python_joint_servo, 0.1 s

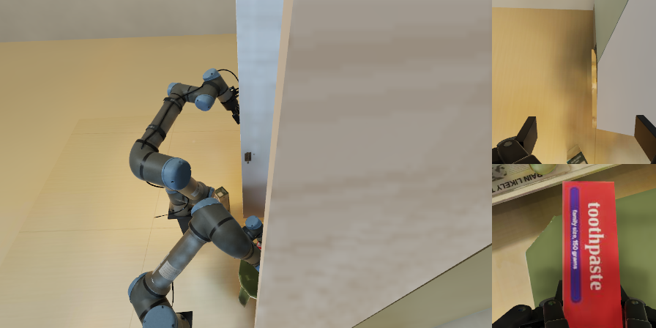R joints 124 -35 106 -176 -110 50, 509 75 274, 41 -14 -90, -34 -94 -1, 42. L joints -24 -67 -102 -89 63 61, 377 548 864, 48 -2 -87, 2 -100 4, 87. Camera 293 -528 1739, 6 66 -75, 100 -9 0
right.servo_j([2.163, -0.618, 1.845, -3.080, -1.916, 0.881])
right.gripper.move(0.042)
left.servo_j([-0.420, -1.161, -1.787, -1.560, 1.101, 1.060])
left.gripper.move(0.087)

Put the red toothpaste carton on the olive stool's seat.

right.servo_j([2.181, -0.555, 1.849, -3.138, -1.917, 0.868])
right.gripper.move(0.002)
